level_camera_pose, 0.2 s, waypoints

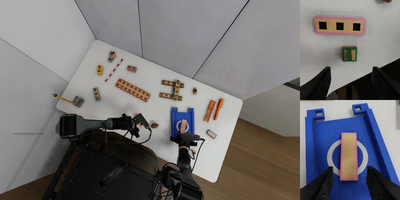R 211 1078 30, 17 72 68, 97 -1 -23, 44. L -113 1053 72, 2 100 0, 56 -1 -83, 56. Camera 1151, 0 97 22, 100 0 0
R553769258517572568597499477044 L472763268502600500556499417056

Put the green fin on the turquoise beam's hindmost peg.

R553769258517572568597499477045 L471765268500600500556500417057
